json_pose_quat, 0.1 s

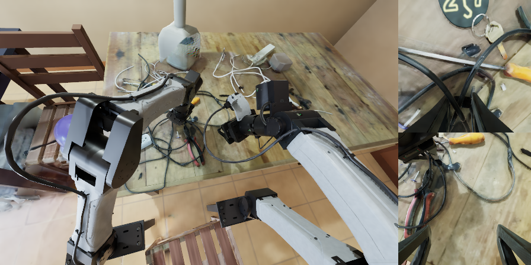R 268 -202 143, 51 22 -83, 40 -92 0, 77. L 395 -48 31, 24 0 -97, 70 -69 18, 26. Camera 49 1 566, 43 -19 -88, -21 -97 11
{"right": {"position": [0.268, -0.202, 0.143], "rotation": [0.059, -0.937, -0.197, -0.283], "gripper": 0.077}, "left": {"position": [0.395, -0.048, 0.031], "rotation": [0.048, 0.913, 0.390, 0.113], "gripper": 0.026}}

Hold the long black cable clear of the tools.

{"right": {"rotation": [0.058, -0.937, -0.197, -0.284], "gripper": 0.076}, "left": {"position": [0.392, -0.046, 0.024], "rotation": [0.045, 0.913, 0.390, 0.110], "gripper": 0.018}}
